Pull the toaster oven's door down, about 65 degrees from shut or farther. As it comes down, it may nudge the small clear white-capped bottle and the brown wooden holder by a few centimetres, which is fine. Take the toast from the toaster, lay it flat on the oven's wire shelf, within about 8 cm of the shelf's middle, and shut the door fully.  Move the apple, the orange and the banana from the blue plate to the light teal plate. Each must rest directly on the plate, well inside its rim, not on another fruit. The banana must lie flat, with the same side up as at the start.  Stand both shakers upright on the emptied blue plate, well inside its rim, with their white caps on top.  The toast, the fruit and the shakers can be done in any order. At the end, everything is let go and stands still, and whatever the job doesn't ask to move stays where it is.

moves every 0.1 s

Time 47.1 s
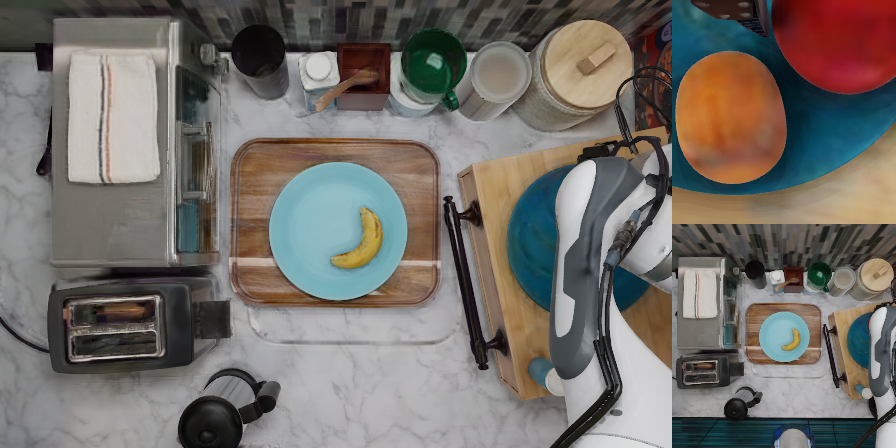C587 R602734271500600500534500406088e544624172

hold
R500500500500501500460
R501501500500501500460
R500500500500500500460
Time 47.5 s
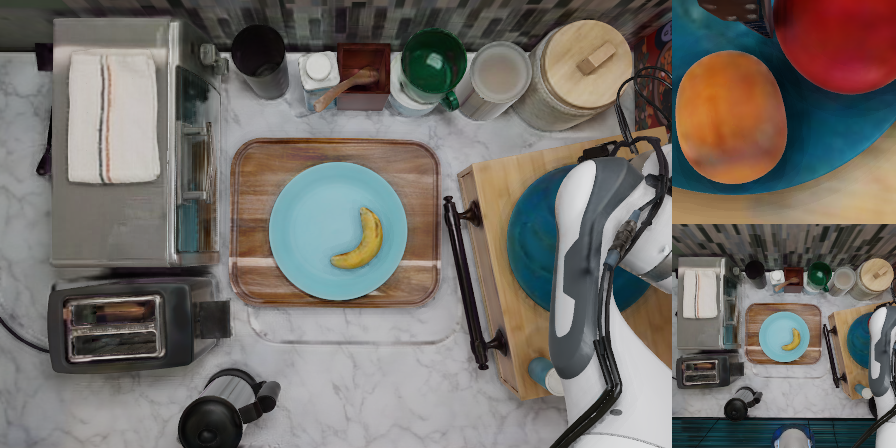C587 R602734271500600500534500406083e544624172

R500501500500500500460
R500500500500500500460
R500500500500500500460
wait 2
R496483500
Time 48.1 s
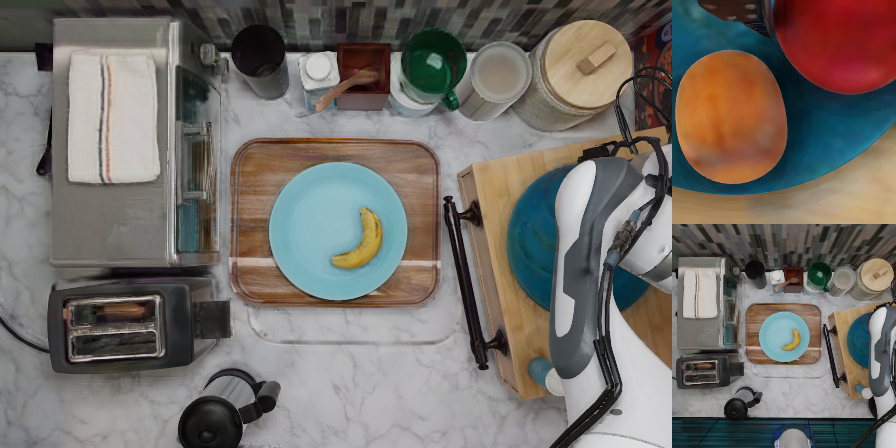C587 R602733271500600500534500406083e544623172

R492466500
R479464500
R470476499
R477495500
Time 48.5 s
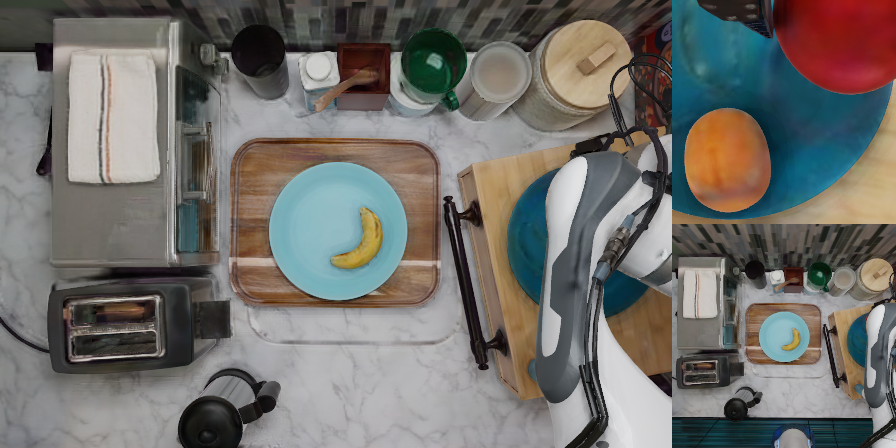C587 R593722271499600500534500406083e539619168

R480497500
R476496499
R465497500
R465499501
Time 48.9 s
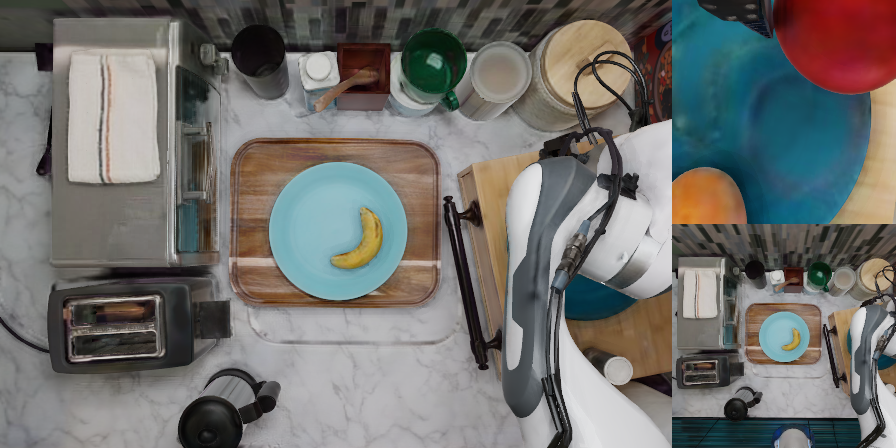C587 R581721271499600500534500406083e535615166

R470503500
R470504500
R468504500
R468504500
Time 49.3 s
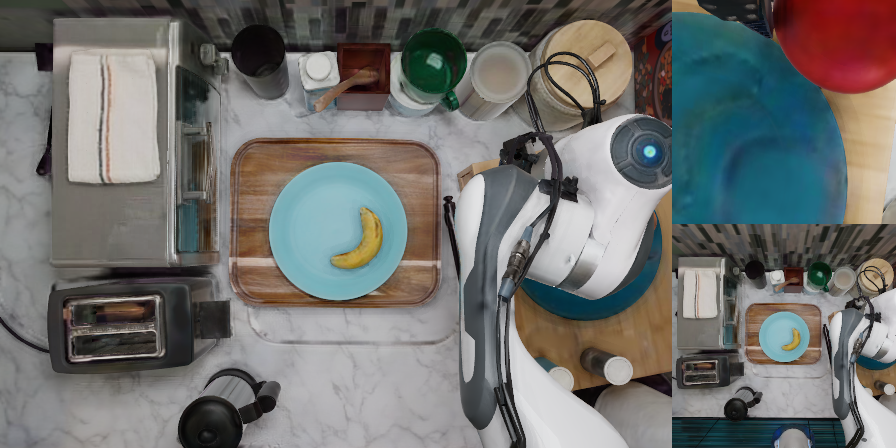C587 R567723272499600500534500406083e530613164

R470506500
R470507500
R469507500
R469507500
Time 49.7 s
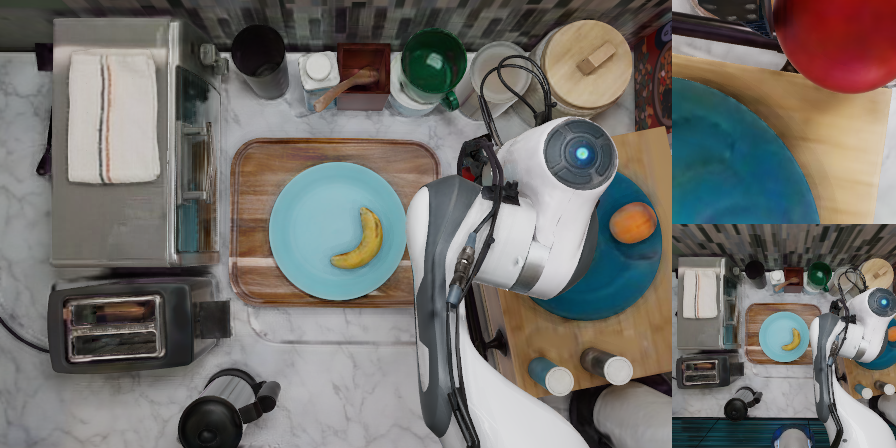C587 R554726272499600500534500406083e527612163

R470508500
R470509500
R470510500
R470510501
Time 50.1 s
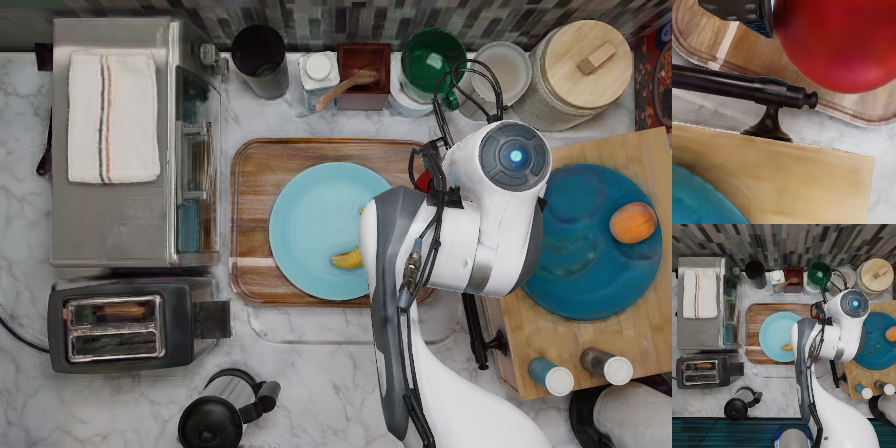C587 R540730272499600500534500406083e524611163

R471510501
R471511501
R471513501
R471514502
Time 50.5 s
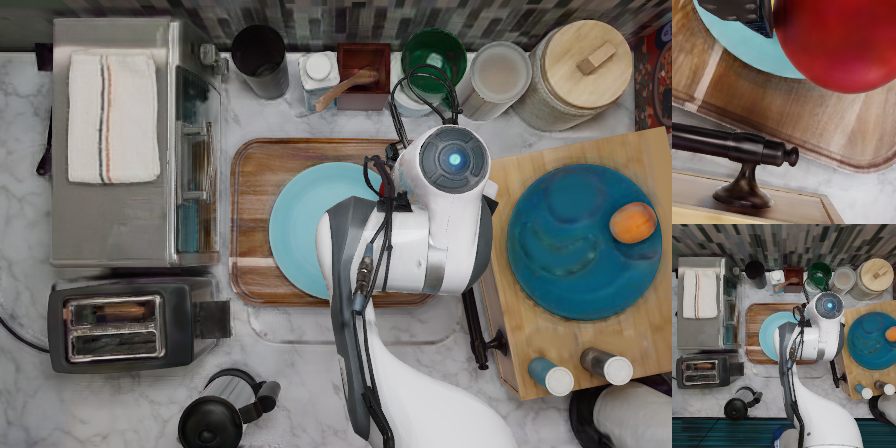C587 R527735272499600500534500406083e521612164

R472514502
R472513502
R472515501
R472516502
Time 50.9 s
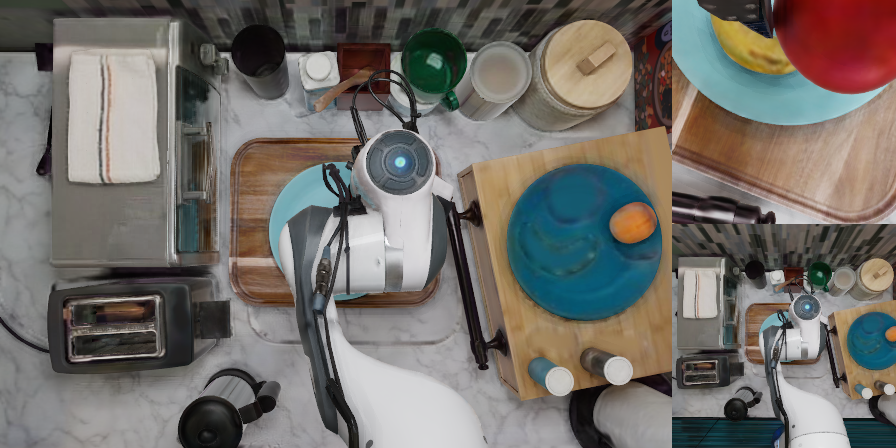C587 R514742272499600499534500406083e519613167

R473518502
R474518502
R476520502
R478520502
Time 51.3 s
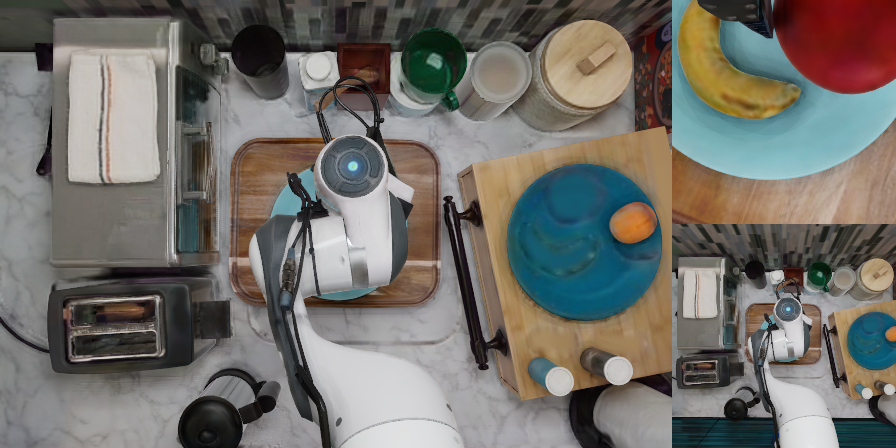C587 R503750273499600499534500406083e517616171

R488513502
R494513502
R497514501
R495518501
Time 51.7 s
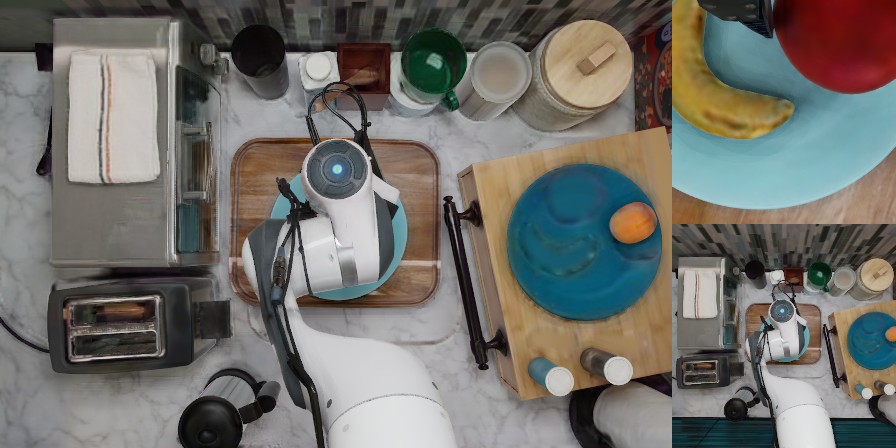C587 R500757272499600499534500406083e516618175

R496513502
R499507502
R500506502
R500508502
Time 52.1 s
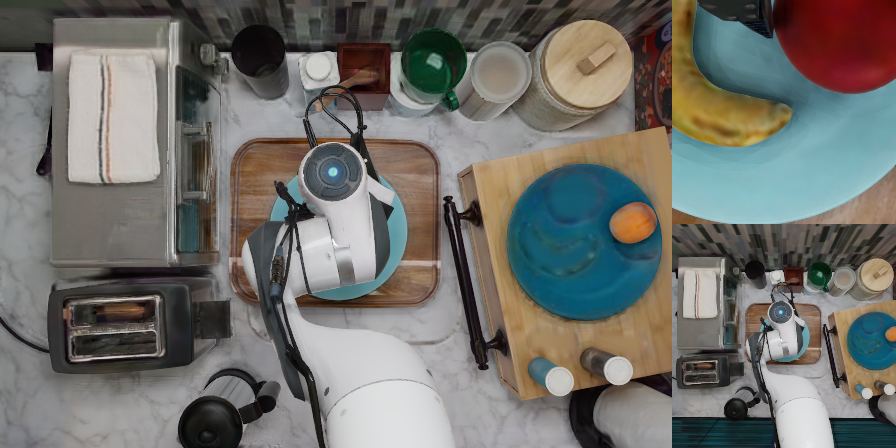C587 R499760273499600499534500406083e516620177

R501508502
R501506502
R500506502
R500506502
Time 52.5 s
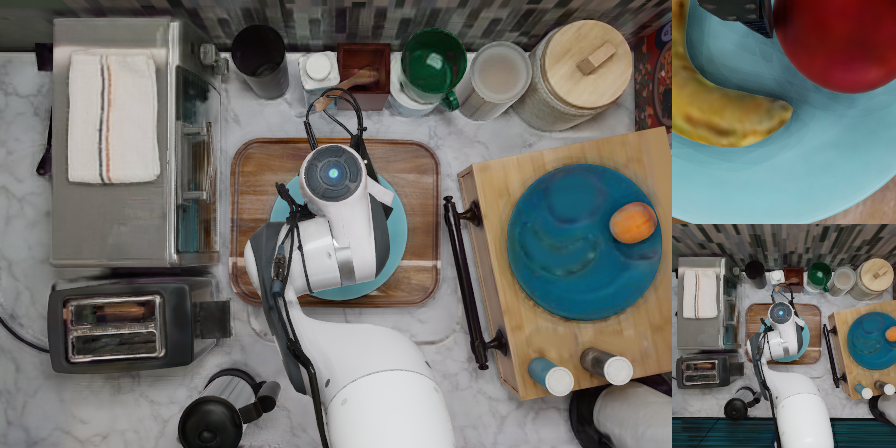C587 R499764273499600499534500406083e516621178

R500503502
hold
hold
hold
hold
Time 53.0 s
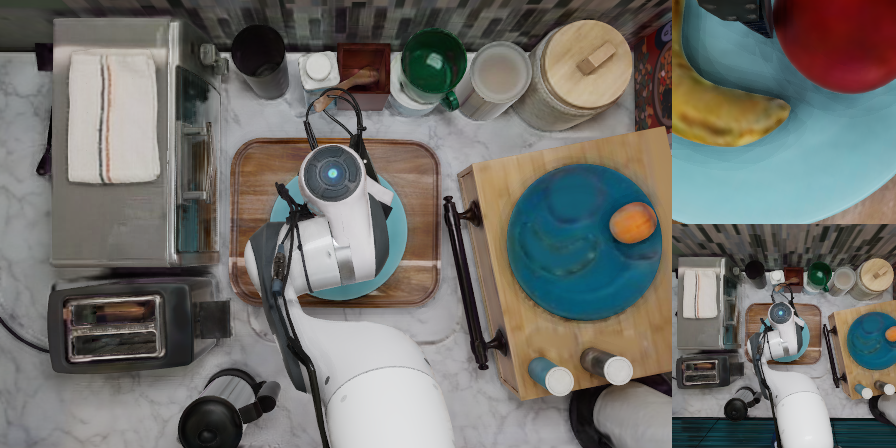C587 R499764273500600500534500406083e516621179

hold
hold
R500500500500500500514
R500500500500500500505
R500500500500500500505
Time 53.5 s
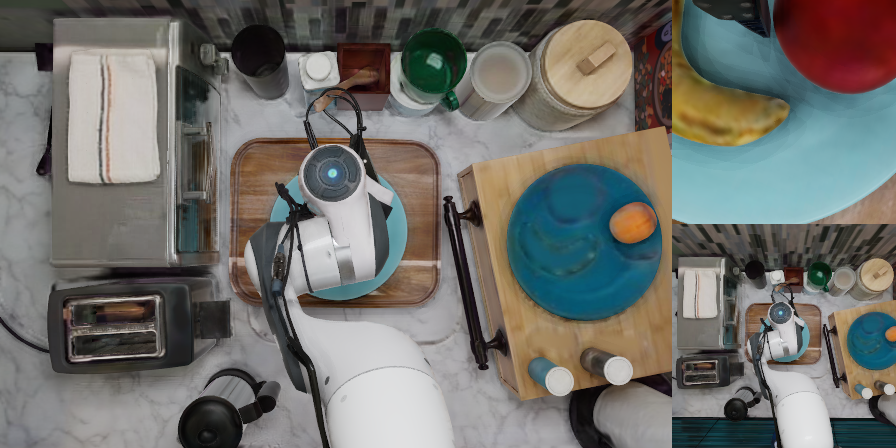C587 R499764273500600500534500406088e516621178

hold
R501481499
R501463499
R509447497499500500489
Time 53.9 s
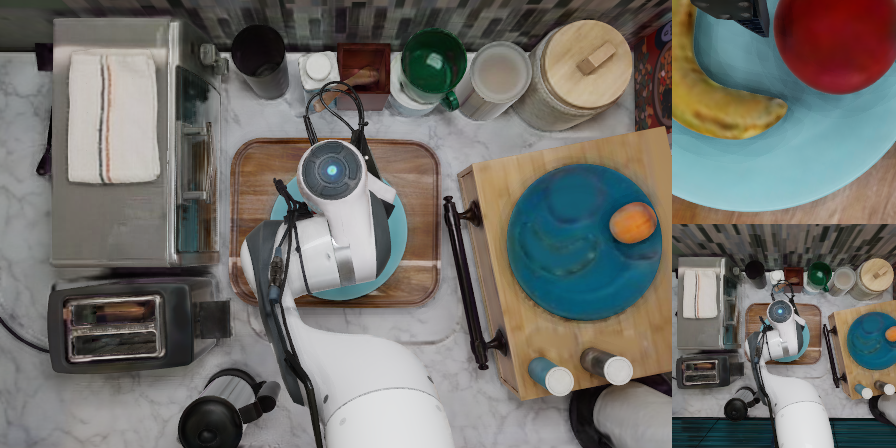C587 R500757274500600501533500406088e516619175

R517447495499499500489
R530455495499498501491
R535460494500497501500
R537467494500496501500
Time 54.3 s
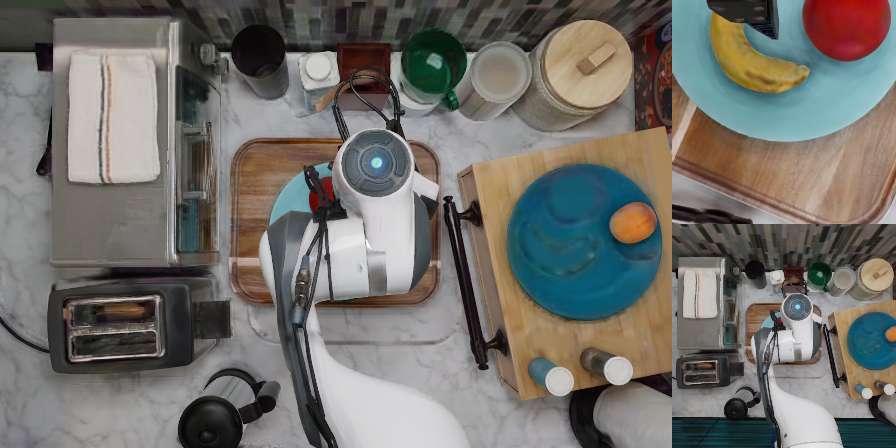C587 R513734272501600500536500407077e517611163

R537473493500496501500
R532481494499497501500
R530484496499497501500
R527487496500497501500
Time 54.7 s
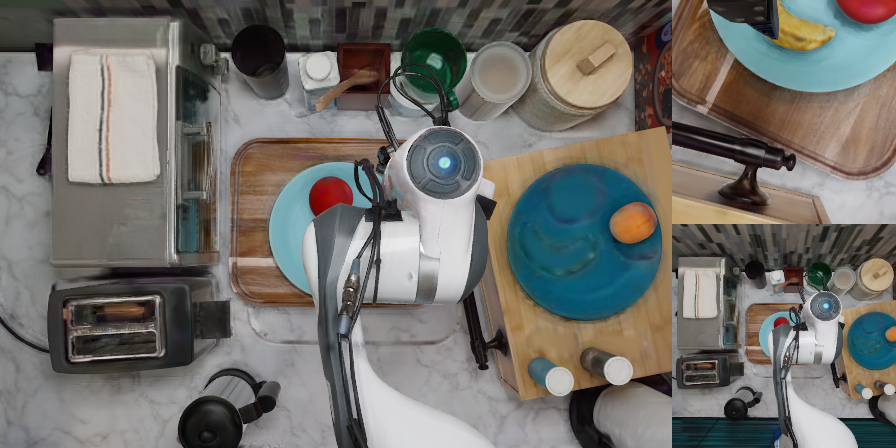C587 R528726270501600500541499409077e520609159

R529487495500497501500
R530488494
R529489495500498501500
R530490496500497501500
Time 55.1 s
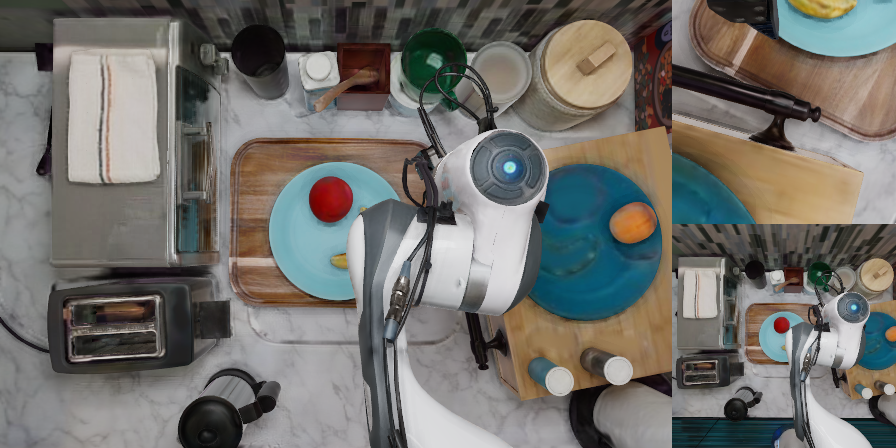C587 R539722268501600500543500410077e521608157

R530491495500497501500
R530491496500497501500
R530492496
R531493496500498501500
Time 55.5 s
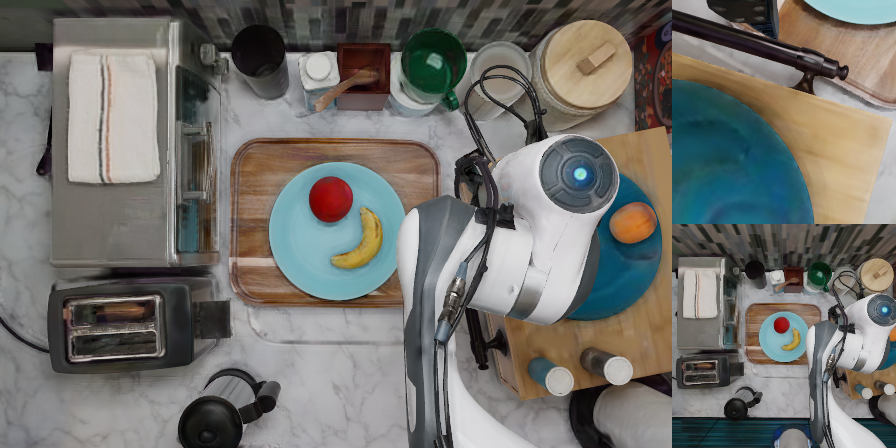C587 R553718266501600500546500411077e524608156

R531494496500497501500
R531495497500497501500
R531495497500497501500
R531495497
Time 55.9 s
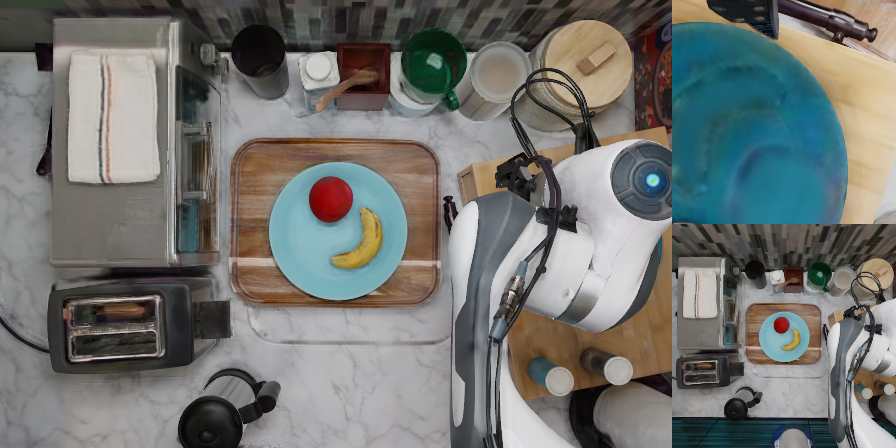C587 R569715264501600500550500413077e527609156

R531496496500498501500
R532497496
R532497497500498501500
R531498497500497501500
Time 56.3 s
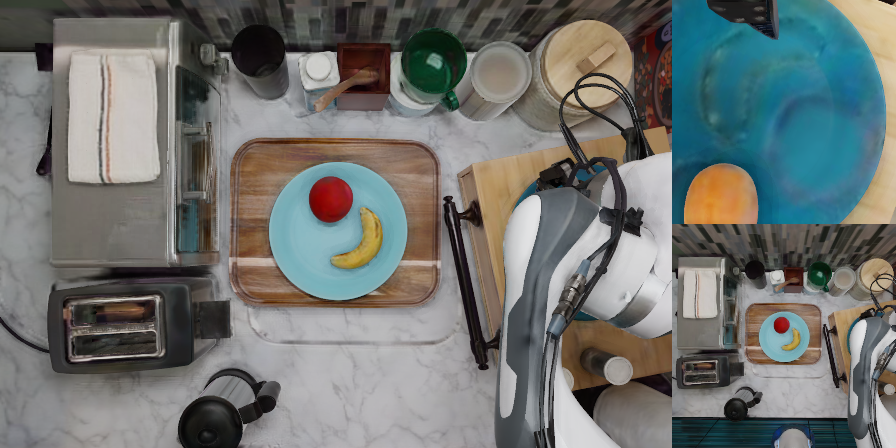C587 R583714262501600500552499414077e531611158

R531498497
R532499497500498501500
R532499497
R531500498
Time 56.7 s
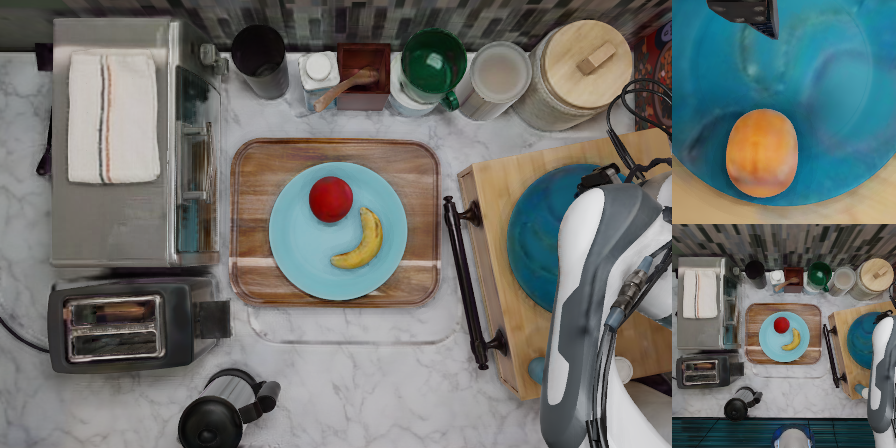C587 R598713261501600500553499415077e536613161

R531500498
R529501498
R525501498
R518501499
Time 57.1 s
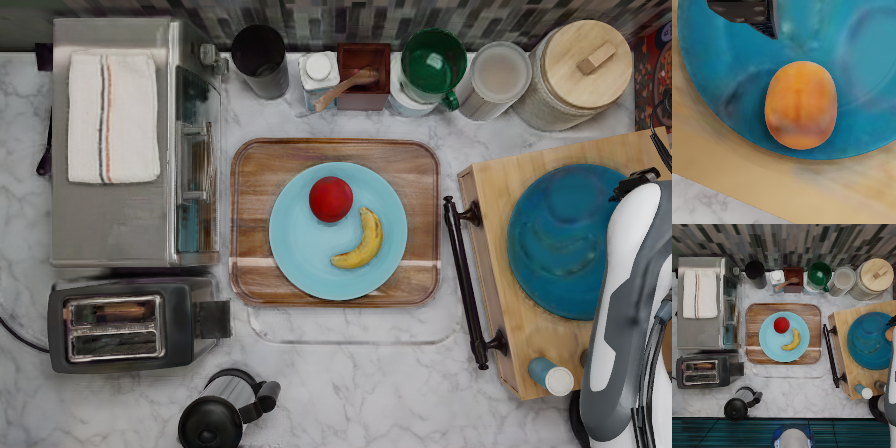C587 R609714259501600500553499415077e541616163

R509500500
R507500500
R508501499
R510501499
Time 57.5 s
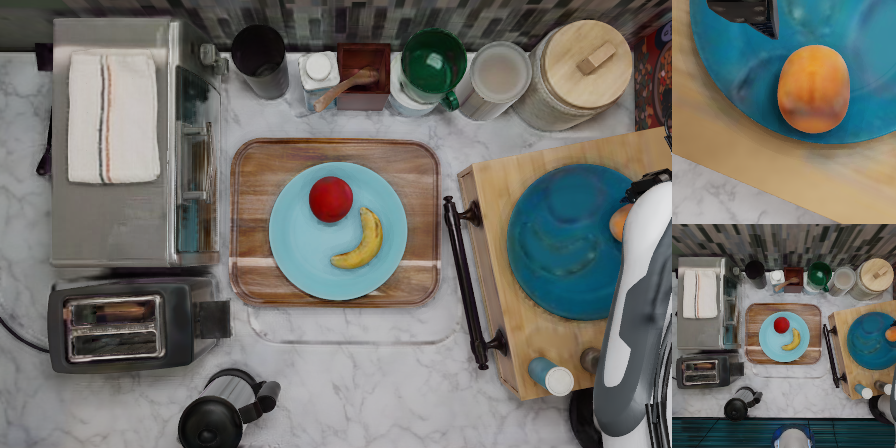C587 R613714259501600499553499415077e543618164

R508501500
R506500501
R506501500
R507501499
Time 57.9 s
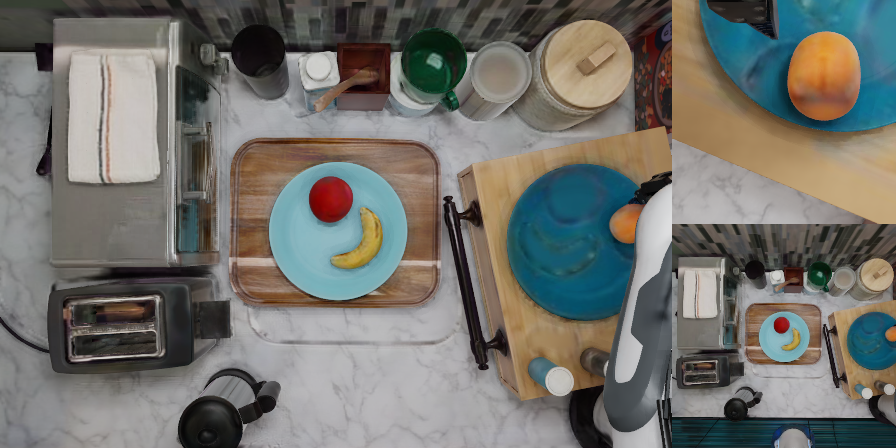C587 R617714258501600499553499415077e544619165

R506501499
R502500500
hold
hold
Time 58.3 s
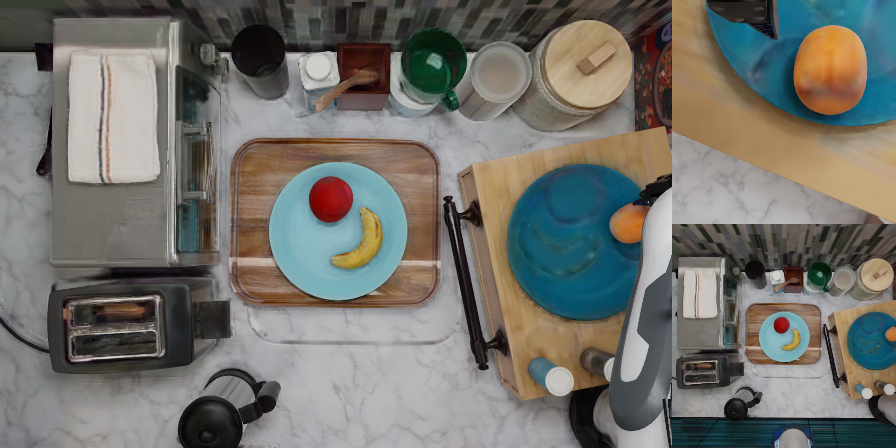C587 R618714258500600500553499415077e545620166

hold
hold
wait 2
R503511503
R506522505
